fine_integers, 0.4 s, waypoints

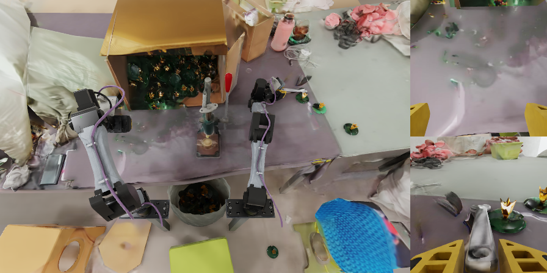R 632 -477 66, 32 -94 -7, -95 -32 -1, 24. L 269 312 285, 52 0 -85, 1 -100 0, 75. Camera -192 -19 1002, 49 -2 -87, -1 -100 1
63160,-47743,6578,15034,-10911,14145,2380,26906,31223,28526,-30221,-70,-8476,7524

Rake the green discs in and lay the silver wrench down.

64008,-46997,3979,17030,-10825,13622,0,26912,31223,28547,-30214,-65,-8489,7526
